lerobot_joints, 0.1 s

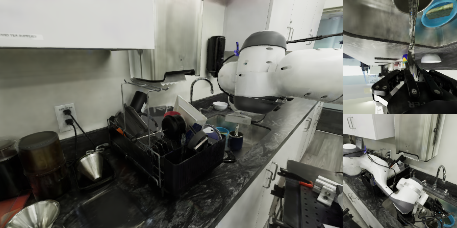R joints 24 85 -76 -116 -57 195 143, 474 -515 94, 12 -87 -48, 99 13 1, 18. Camera 251 562 442, 55 -77 -34, -82 -58 -1
{"j1.pos": 23.6, "j2.pos": 84.7, "j3.pos": -76.0, "j4.pos": -115.6, "j5.pos": -57.0, "j6.pos": 195.5, "j7.pos": 143.3, "grip.pos": 20}

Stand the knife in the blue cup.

{"j1.pos": 24.2, "j2.pos": 91.3, "j3.pos": -74.6, "j4.pos": -113.6, "j5.pos": -52.6, "j6.pos": 195.1, "j7.pos": 145.0, "grip.pos": 0}
